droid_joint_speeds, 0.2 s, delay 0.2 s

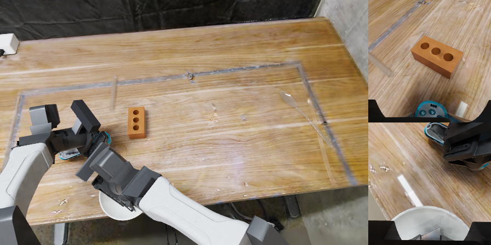R joints 47 126 100 -28 -4 -4, 357 141 45, 35 47 -81, 79 -61 -1, 29. L joints 5 128 96 -25 41 53, 527 209 32, 46 -62 -64, -85 -52 -11, 52. Camera 151 2 753, 49 -7 -87, -14 -99 0

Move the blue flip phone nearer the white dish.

[0.00, 0.00, 0.00, 0.00, 0.00, 0.00, 0.74, -0.01, 0.01, -0.03, 0.02, 0.00, 0.00, 0.39]
